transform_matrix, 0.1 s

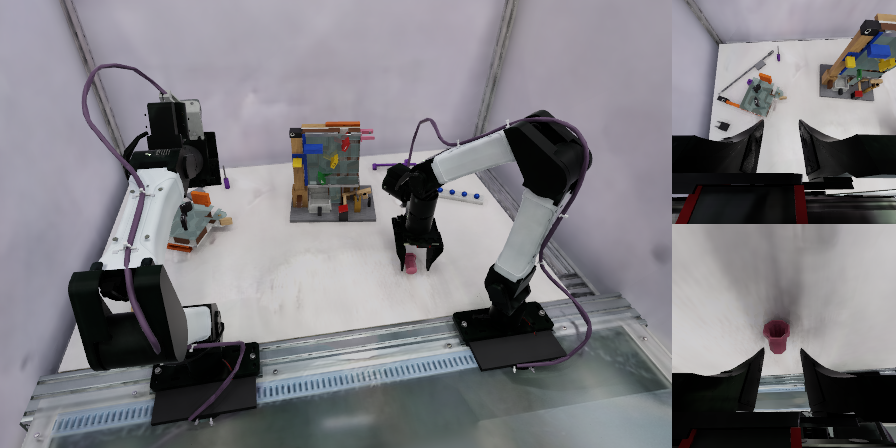R 185 -171 32, 10 -1 -100, -16 -99 -1, 56. L 288 290 269, 90 -5 -44, -5 -100 0, 54. Camera -472 137 727, 76 -14 -63, -17 -98 0
right matrix: 0.983 -0.155 0.098 0.185 -0.155 -0.988 -0.008 -0.171 0.098 -0.007 -0.995 0.032; gripper: 0.056
left matrix: 0.437 -0.053 0.898 0.288 -0.020 -0.999 -0.049 0.290 0.899 0.003 -0.437 0.269; gripper: 0.054

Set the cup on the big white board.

right matrix: 0.981 -0.157 0.110 0.189 -0.157 -0.988 -0.006 -0.167 0.110 -0.011 -0.994 0.023
left matrix: 0.441 -0.051 0.896 0.287 -0.019 -0.999 -0.047 0.290 0.897 0.004 -0.441 0.268
